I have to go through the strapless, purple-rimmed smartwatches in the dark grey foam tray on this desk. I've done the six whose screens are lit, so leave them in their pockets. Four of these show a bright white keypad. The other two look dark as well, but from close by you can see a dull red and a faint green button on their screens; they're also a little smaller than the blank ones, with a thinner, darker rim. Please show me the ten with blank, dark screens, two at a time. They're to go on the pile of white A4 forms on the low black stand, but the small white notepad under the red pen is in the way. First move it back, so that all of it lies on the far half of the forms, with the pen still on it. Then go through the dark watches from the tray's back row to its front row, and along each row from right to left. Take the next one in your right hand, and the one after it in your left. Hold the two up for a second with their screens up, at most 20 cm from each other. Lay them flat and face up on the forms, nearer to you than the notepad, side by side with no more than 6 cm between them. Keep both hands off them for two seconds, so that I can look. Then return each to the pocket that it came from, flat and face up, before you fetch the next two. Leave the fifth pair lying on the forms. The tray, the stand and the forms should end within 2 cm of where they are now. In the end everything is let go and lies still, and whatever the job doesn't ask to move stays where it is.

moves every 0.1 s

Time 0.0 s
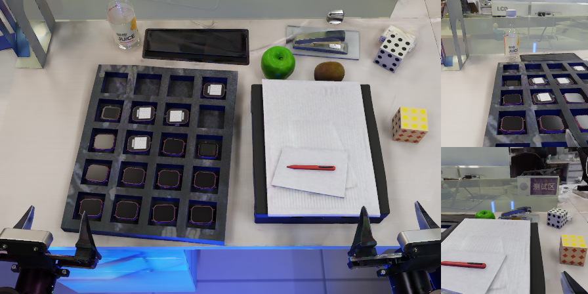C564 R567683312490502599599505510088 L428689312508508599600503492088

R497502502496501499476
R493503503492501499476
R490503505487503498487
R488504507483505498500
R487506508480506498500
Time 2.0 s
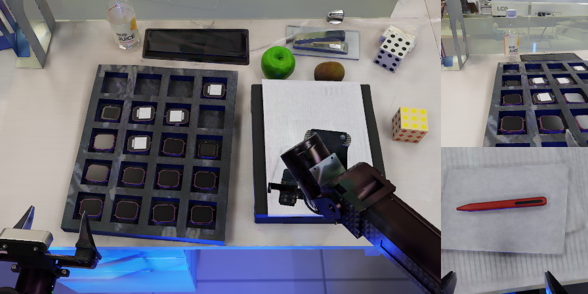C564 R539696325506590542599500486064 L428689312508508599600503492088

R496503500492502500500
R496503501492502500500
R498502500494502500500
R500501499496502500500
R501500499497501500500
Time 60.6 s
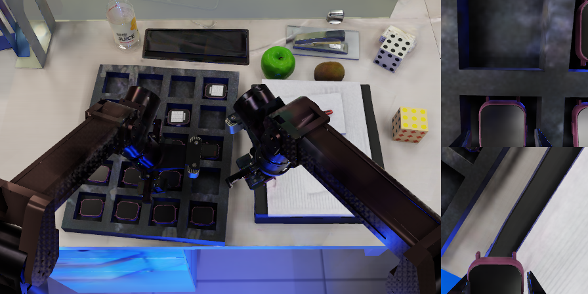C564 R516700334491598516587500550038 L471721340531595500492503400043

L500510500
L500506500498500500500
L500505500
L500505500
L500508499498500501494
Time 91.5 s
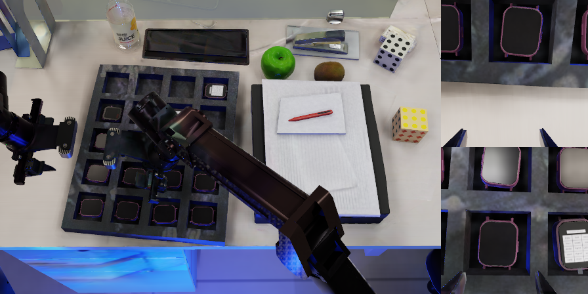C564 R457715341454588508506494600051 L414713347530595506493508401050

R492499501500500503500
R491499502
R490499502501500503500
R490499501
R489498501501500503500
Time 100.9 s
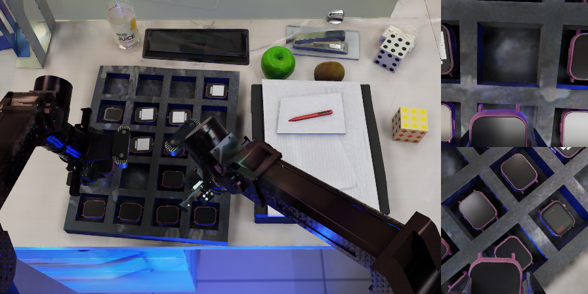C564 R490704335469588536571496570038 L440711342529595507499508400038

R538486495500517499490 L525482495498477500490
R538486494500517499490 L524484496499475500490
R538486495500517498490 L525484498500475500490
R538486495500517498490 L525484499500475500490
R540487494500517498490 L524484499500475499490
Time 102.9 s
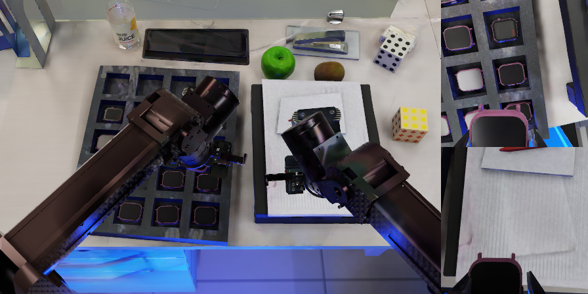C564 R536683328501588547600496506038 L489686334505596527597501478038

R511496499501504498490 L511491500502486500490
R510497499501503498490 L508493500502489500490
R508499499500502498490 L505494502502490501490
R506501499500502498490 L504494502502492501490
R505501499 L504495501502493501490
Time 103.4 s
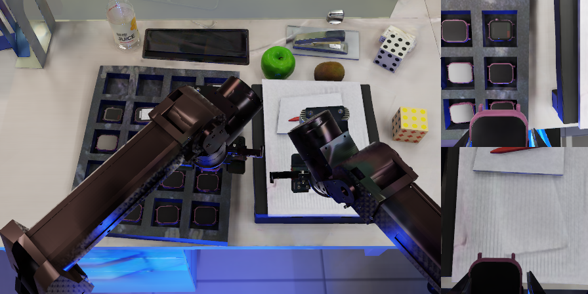C564 R538681328502588548600496503038 L494683333502596528600501492038

R505500499 L504494502502493501490
R505501499 L504495502502493501490
R506501499500501497490 L503495502502493501490
R505501499499501497490 L501496502502495501490
R505501500499501497490 L498497502502497501490
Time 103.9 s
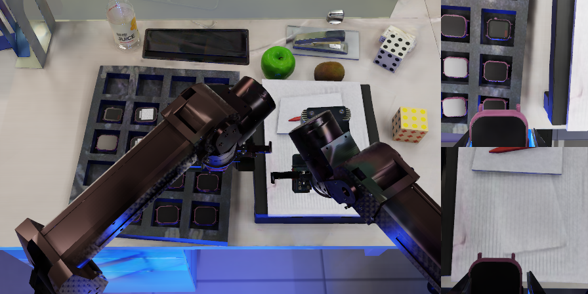C564 R539681328503588547600496503038 L496682333500596528600501499038

R504501500 L497498503
R504502500 L498498504
R503502500 L498498504
R502502500 L497498503
R502501500 L498498502
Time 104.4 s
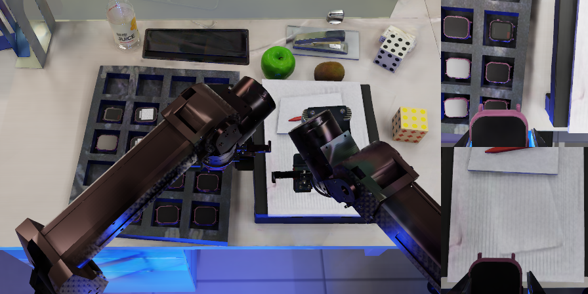C564 R540681328504588547600494502038 L496682333499596529600502500038

L499499502
L500498502
hold
hold
hold
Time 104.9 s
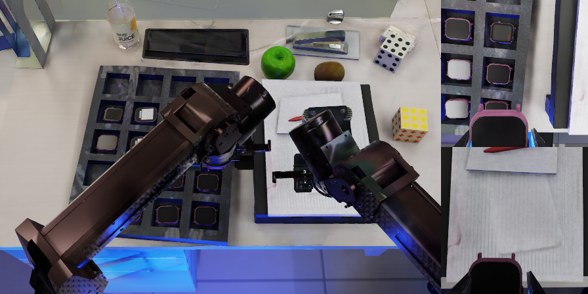C564 R540681328505588547600494502038 L496682334498596529600502500038

hold
hold
hold
hold
hold
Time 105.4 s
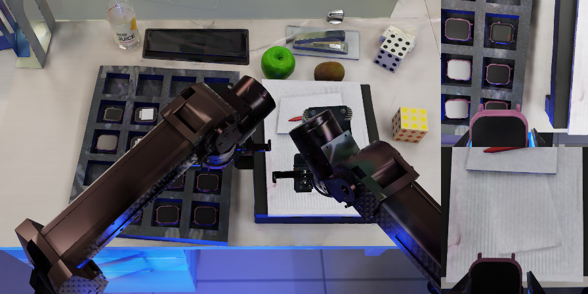C564 R540681328505588547600494502038 L496681334499595530600501500038

hold
hold
hold
hold
hold
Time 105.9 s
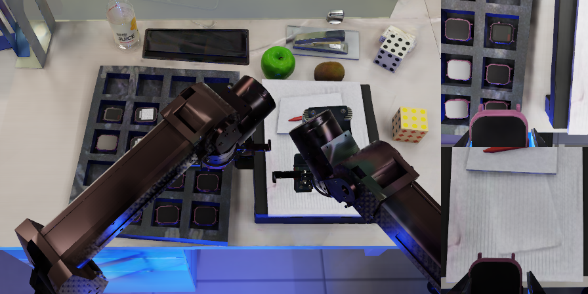C564 R540681328505588547600494502038 L496681334499595530600501500038

hold
R500506500
R499511500
R499521502
R498527504
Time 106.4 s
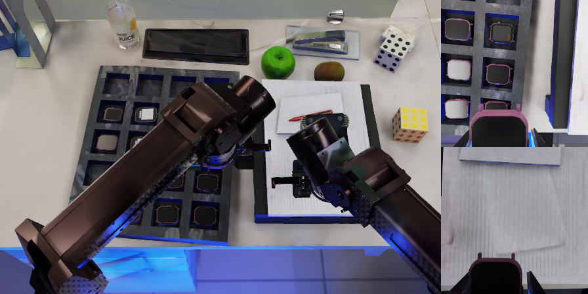C564 R540688327506589546600493502038 L496681334499595530600501500038

R498530504
R497529505503500502490
R497528504502500502490
R497526504
R497520504
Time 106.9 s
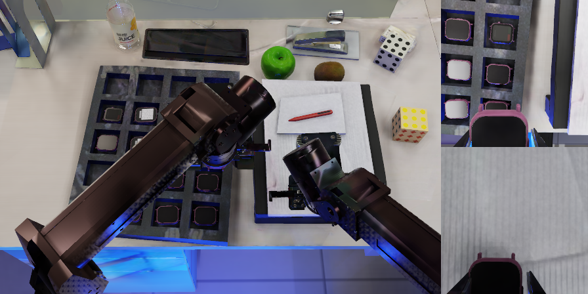C564 R541703327506589546600493501038 L496681334499595530600501500038

R497515504
R497510503
R498508502
R498505502501499501514
R498503502
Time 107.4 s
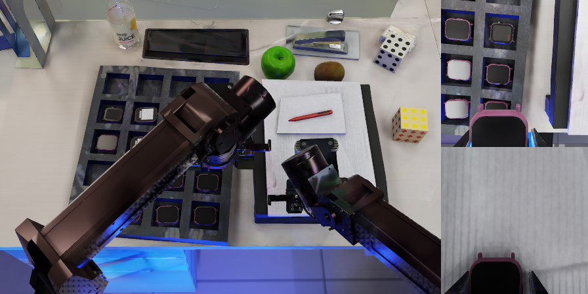C564 R541707328505588547600494501045 L496681334499595530600501500038

R498501502501499501507
R498501501
R498499501
R498498500
R498491500502500502500 L505504498
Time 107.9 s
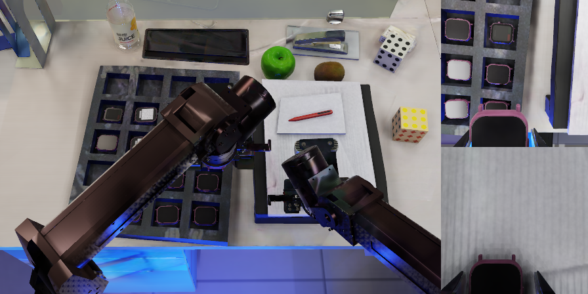C564 R540708328505588547600494501049 L496682334498595530600501500038

R498484500505500503500 L511507497
R506478497506499504500 L521514495500500499490
R514477494506499504500 L529518494
R524487489504499503500 L532519494501500498490
R529497486502498502500 L532520494
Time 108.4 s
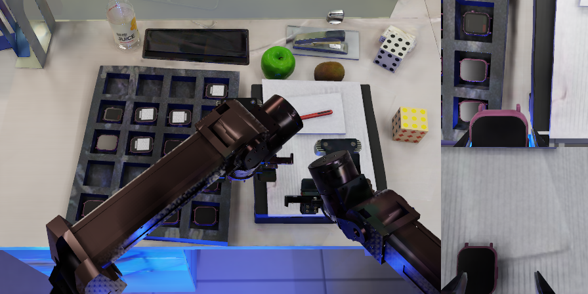C564 R548700325501584554600499500049 L507689331499596529600501499038

R529501486501497502500 L531518495502499497490
R526499488502497502500 L531519495502499498490
R520499491502497502500 L531518495502499498490
R517500492501497501500 L531519494
R513500494501497501500 L529519494
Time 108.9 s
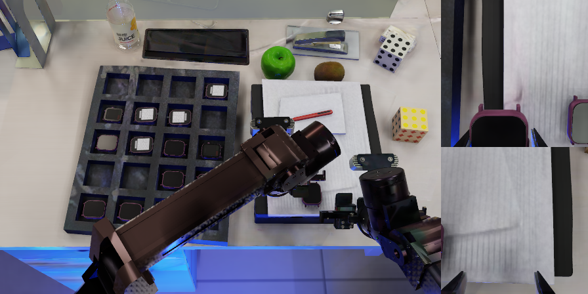C564 R560700320499583556600500501049 L522699328501595531600499499038

R511500494501497501500 L526521494500499499490
R508500495501497502500 L516519495
R506500496 L509517497499499501490
R504500497 L504512500499499502490
R504500497 L501511500
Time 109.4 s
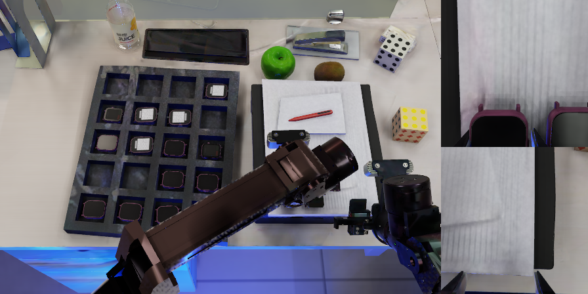C564 R565700318498582557600501502049 L528708327500595530600500500038

R504500497 L499507499499500502514
R503500497 L500504499
R503500497 L500502499500500501507
R503501497
R501501498 L499500499
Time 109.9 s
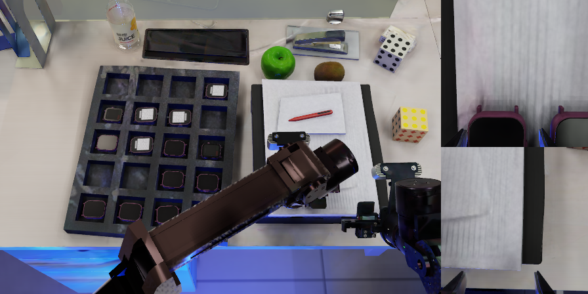C564 R568700317498582557600501502049 L528709327499595530600501500049

R499500498 L499498498
L499492498501500498500
L500485499502501496500
R498500500 L501477497503501495500
R498500500 L502474495502502495500
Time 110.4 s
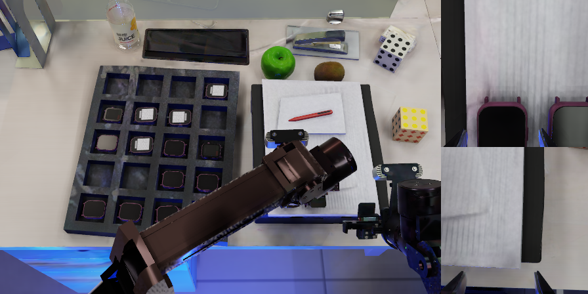C564 R568700316497582557600502503049 L527704327502595532600498500049

L502477493502502496500
L501482494501502497500
L500488495
L500490496
L500490495
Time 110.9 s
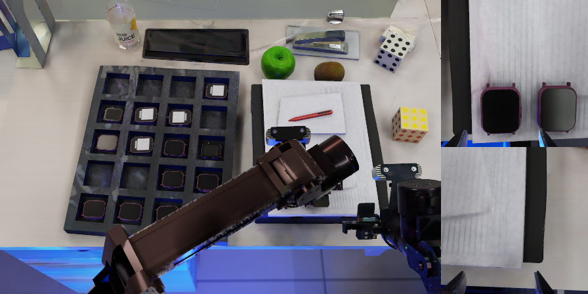C564 R568700316496582557600502504049 L528698325505594534600495498049

L500489494
L500491493
L500491494500501499500
L500492495
L500493497
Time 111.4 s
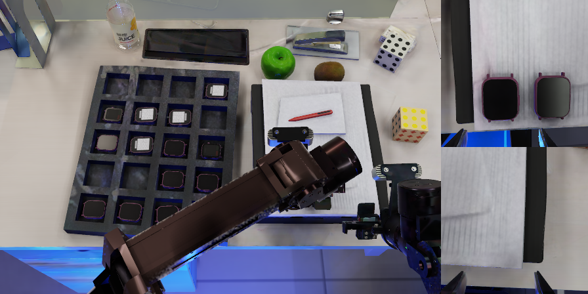C564 R568700316496582557600502504049 L528696323505594534600495497049

L500493498
L500495498
L500496498
L500496498
L500497499
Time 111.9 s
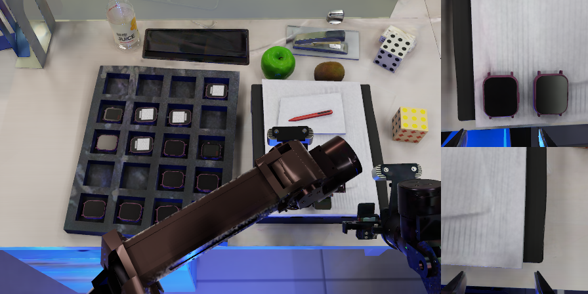C564 R568700316496582557600502504049 L528694323506594534600495497049

hold
hold
hold
hold
hold
hold
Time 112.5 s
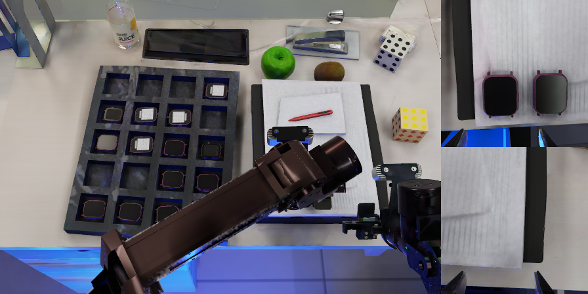C564 R568700316496582557600502504049 L528694323506594534600494497049

hold
hold
hold
hold
hold
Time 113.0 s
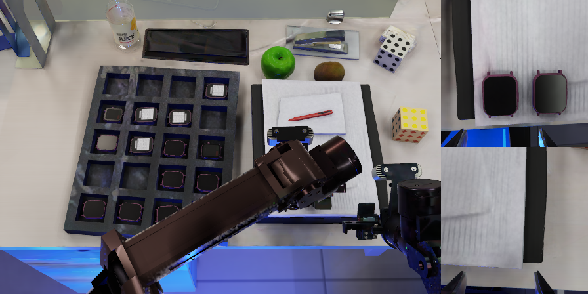C564 R568700316496582557600502504049 L528694323506594534600494497049

hold
hold
hold
hold
hold
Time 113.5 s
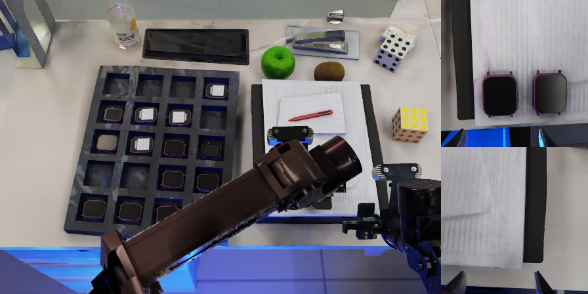C564 R568700316496582557600502504049 L528694323506594534600494497049

hold
hold
hold
hold
hold
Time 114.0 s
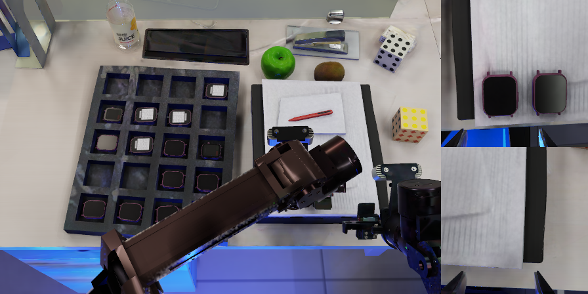C564 R568700316496582557600502504049 L528694323506594534600494497049

hold
hold
L500504501
L500508503
L500514506499500502500
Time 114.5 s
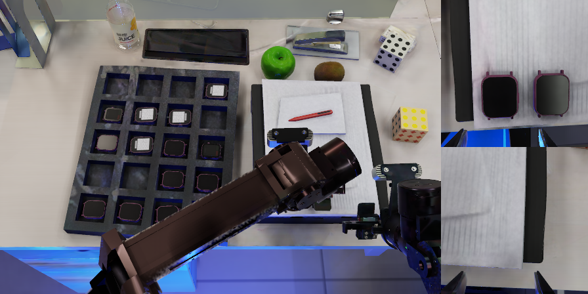C564 R568700316496582557600502504049 L528696323506594534600494497049

L500517507
L498524508498499504500
L499528509497499505500
L500525507498500505500
L498521505498500504500
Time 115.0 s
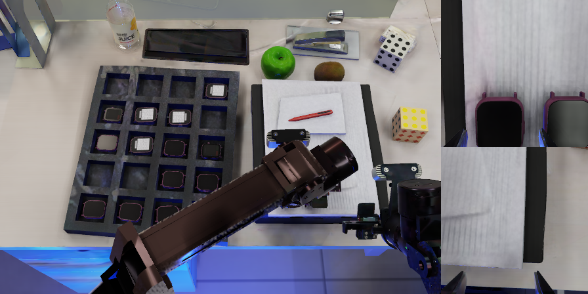C564 R568700316496582557600502504049 L528705326502595531600499499049

L498515504498500503500
L499514504
L499512503
L499510503499500502500
L499508501
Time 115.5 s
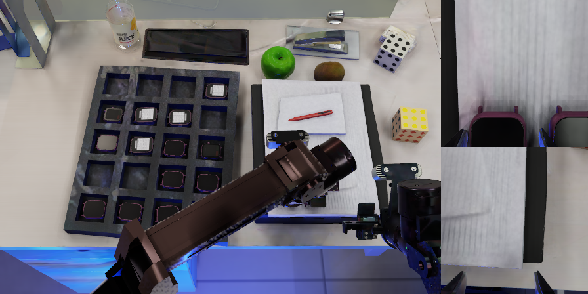C564 R568700316496582557600502504049 L528709328500595530600500500049

L498506500
L498504500499500502480
L498504500500500502480
L498505500499500502490
L498505500500500502492
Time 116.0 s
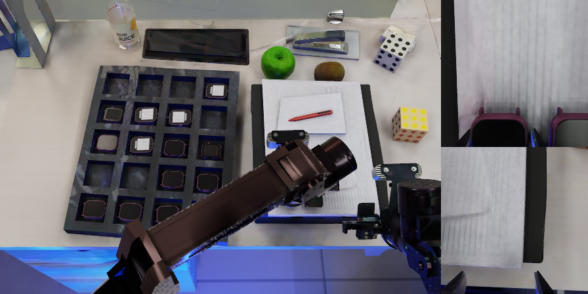C564 R568700316496582557600502504049 L528709328500595530600500500038

L498504500500500502492
L498504500500500501492
R493499502 L498497500500500500490
R487498503 L498489500501501499490
R476496507 L487483501501506499490
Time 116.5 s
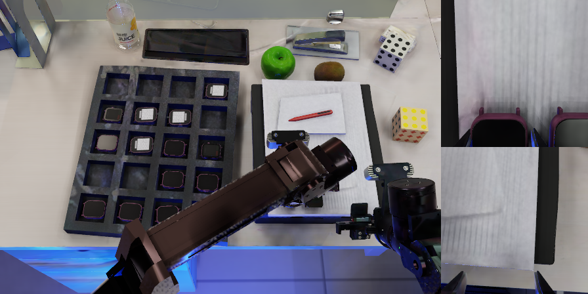C564 R564700317495583556600502506049 L527708327500595530600501498038

R469494510 L476478503501512500490
R469494510502502501500 L470480508501517498490
R472494509502503501500 L470485510502520497490
R478495508501503500500 L471491510502521497490
R481495507501503500500 L472492509502522497490
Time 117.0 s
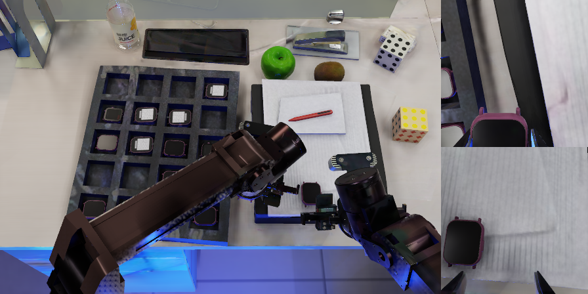C564 R550699320495582557600502506049 L509706330504596527596503473038

R486496505501503500500 L472492509502522497490
R488497505 L471493509502522498490
R490497504 L471495509503522498490
R491497504 L471497509503522498490
R493497503 L471497509503522498490
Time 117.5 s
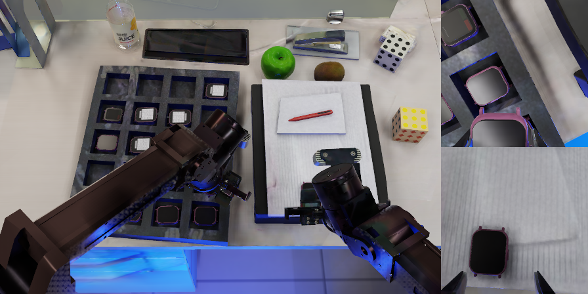C564 R544698322495582557600502505049 L492707332511597523583504445038

R495498503 L471497509503522498490
R495497503 L471498509503522498490
R495497502 L471498509504523498490
R496498502 L471498509504523498490
R496498502 L471498509504523498490
